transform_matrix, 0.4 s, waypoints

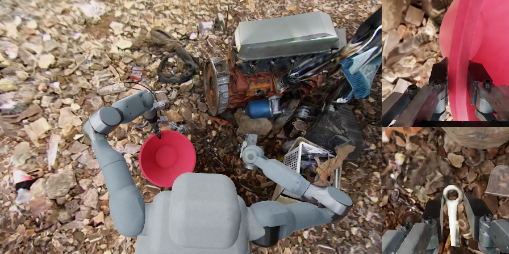R 407 -260 253, 41 -6 -91, -13 -99 0, 24. L 452 222 226, -33 -18 -93, -83 -41 38, 16. Camera 1 34 1577, 36 0 -93, 4 -100 1
right matrix: 0.901 -0.129 0.415 0.407 -0.116 -0.992 -0.056 -0.260 0.419 0.003 -0.908 0.253; gripper: 0.024
left matrix: 0.444 -0.833 -0.332 0.452 -0.896 -0.408 -0.175 0.222 0.010 0.375 -0.927 0.226; gripper: 0.016

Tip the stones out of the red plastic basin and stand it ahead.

right matrix: 0.901 -0.128 0.415 0.407 -0.115 -0.992 -0.056 -0.260 0.419 0.003 -0.908 0.253; gripper: 0.000
left matrix: 0.657 -0.645 -0.389 0.417 -0.754 -0.559 -0.346 0.179 0.006 0.521 -0.854 0.187; gripper: 0.000
